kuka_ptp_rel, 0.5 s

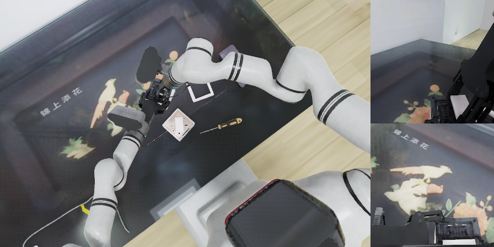R joints 66 109 -108 -54 -133 -70 184, 474 -30 90, 30 22 -93, 58 -81 -1, 57. L joints -40 -101 141 55 21 16 -75, 465 -11 77, 51 -71 -49, -81 -58 0, 65. Camera 209 52 841, 15 -11 -98, -58 -81 0

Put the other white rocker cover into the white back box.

R: PTP_REL {A1 1.70, A2 -2.78, A3 0.01, A4 -3.23, A5 2.18, A6 -3.69, A7 2.07}
R: GRIP(15.7)
L: PTP_REL {A1 1.40, A2 6.19, A3 2.42, A4 9.42, A5 -0.32, A6 -3.51, A7 -3.09}
L: GRIP(65.5)
